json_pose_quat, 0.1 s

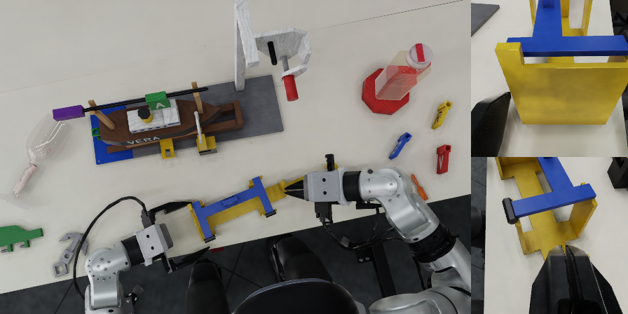R 213 -76 73, 16 81 -56, 99 -15 6, 0. L 184 108 39, 18 -93 -32, -98 -19 1, 82. Camera 142 39 844, 19 -4 -98, -19 -98 0
{"right": {"position": [0.213, -0.076, 0.073], "rotation": [0.284, -0.661, -0.585, -0.375], "gripper": 0.000}, "left": {"position": [0.184, 0.108, 0.039], "rotation": [0.373, 0.629, -0.516, 0.447], "gripper": 0.082}}

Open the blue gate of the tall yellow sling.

{"right": {"position": [0.214, -0.072, 0.069], "rotation": [0.287, -0.660, -0.599, -0.351]}, "left": {"position": [0.187, 0.111, 0.040], "rotation": [0.368, 0.630, -0.515, 0.450]}}
